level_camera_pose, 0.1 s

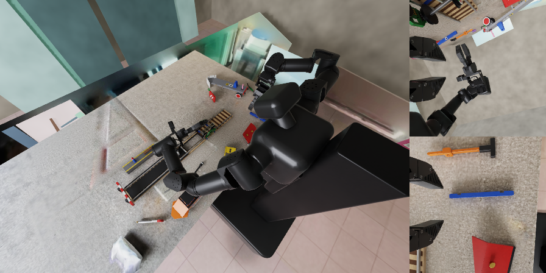R 347 902 807, -11 99 0, -64 -7 -76, 61. L -15 816 597, 87 -14 47, 9 -90 -43, 30. Camera 996, -1 85 52, 100 1 0
R587726452489599500436493424061 L496704399587486547509410457030

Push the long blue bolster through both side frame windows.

R592730452497600498437497422062 L496704399587486547509410457031
